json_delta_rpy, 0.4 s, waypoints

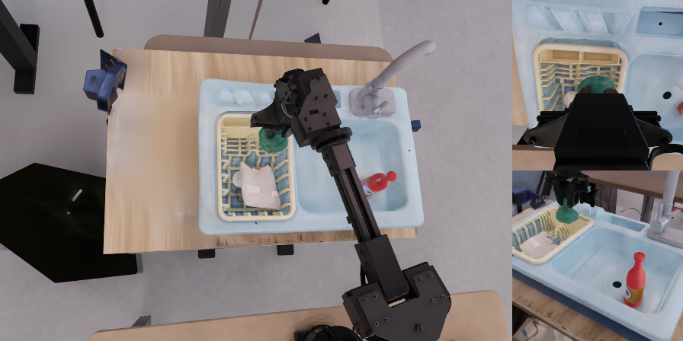R 363 86 122, -2 0 -100, 3 -100 0, 14. Camera 157 245 725, 22 -19 -96, -8 -98 18

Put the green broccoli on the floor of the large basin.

{"arm": {"position": {"x": -4.0, "y": -60.8, "z": 0.3}, "rotation": {"roll": 0.0, "pitch": -1.0, "yaw": 0.2}, "grip": 0.00}}
